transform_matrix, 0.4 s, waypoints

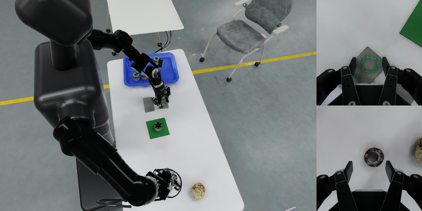R 292 -303 68, 28 25 -93, 67 -74 0, 67. L 393 158 20, 19 -30 -93, -85 -53 0, 56. Camera 169 -536 1146, 14 52 -84, 97 -25 0
right matrix: 0.689 0.668 0.280 0.292 0.618 -0.744 0.254 -0.303 0.378 -0.002 -0.926 0.068; gripper: 0.067
left matrix: 0.490 -0.850 0.192 0.393 -0.794 -0.527 -0.304 0.158 0.360 -0.004 -0.933 0.020; gripper: 0.056

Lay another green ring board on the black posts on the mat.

right matrix: 0.690 0.668 0.278 0.290 0.619 -0.744 0.251 -0.304 0.375 -0.002 -0.927 0.067; gripper: 0.068
left matrix: 0.491 -0.850 0.190 0.392 -0.794 -0.527 -0.305 0.157 0.359 -0.001 -0.933 0.020; gripper: 0.055
